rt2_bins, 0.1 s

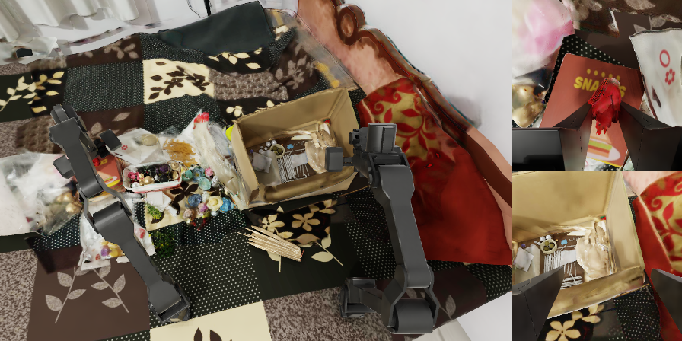R 353 -257 289, 75 -1 -66, -1 -100 1, 86. L 429 538 170, 27 25 -93, 66 -75 -1, 21. Camera -129 18 975, 53 0 -85, -2 -100 -1

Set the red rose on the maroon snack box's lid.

0 128 128 128 128 128 128 0 125 135 125 128 128 129 211
